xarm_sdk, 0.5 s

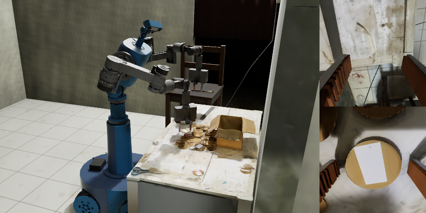R 463 -60 17, 0 -1 -100, -88 -48 0, 67. L 499 381 148, 0 0 -100, -96 27 0, 47. Base. Head -23 60. Camera 680 -1896 841, -19 92 -34, 98 20 0
right.set_servo_cartesian([463.5, -59.6, 17.3, 179.8, -0.3, -61.5])
right.set_gripper_position(843)
left.set_servo_cartesian([498.6, 381.3, 148.3, -179.9, 0.0, -105.4])
left.set_gripper_position(592)
base.move(0.0, 0.0, 0.0)
head.move(-23.2, 60.2)

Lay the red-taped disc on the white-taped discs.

right.set_servo_cartesian([462.3, -59.0, 34.7, 179.9, -0.2, -61.1])
right.set_gripper_position(850)
left.set_servo_cartesian([498.7, 381.2, 148.2, -179.8, 0.0, -105.4])
left.set_gripper_position(579)
head.move(-23.0, 60.1)
